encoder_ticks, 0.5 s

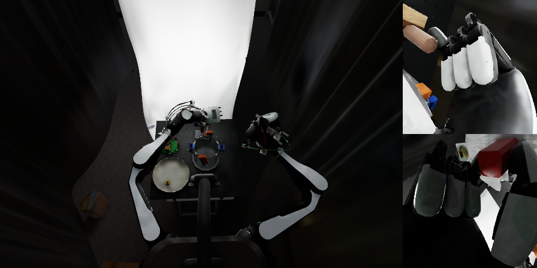R joints 9 -59 61 122 82 151, 451 -336 214, -4 -4 -100, -88 47 2, 26, tips 39 97 69, 43 48 76, 23 76 1, 39 72 -12, 53 71 -25. L joints 4 -99 112 122 -37 -15, 607 -35 150, 0 1 -100, 26 -97 -1, 33, tips 33 -103 77, 36 -47 83, 15 -76 10, 30 -76 -4, 44 -76 -15. Camera -127 35 1157, 54 -3 -84, -4 -100 1
2154,1380,2742,3439,2980,3764,26,39,97,69,43,48,76,23,76,1,39,72,-12,53,71,-25,2099,923,3323,3436,1623,1879,33,33,-103,77,36,-47,83,15,-76,10,30,-76,-4,44,-76,-15

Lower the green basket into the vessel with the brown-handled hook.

2154,1380,2742,3439,2980,3764,0,40,97,68,43,48,76,23,76,1,39,72,-12,53,71,-25,2099,923,3325,3433,1619,1882,0,33,-95,75,36,-54,81,15,-76,10,31,-76,-4,44,-76,-15
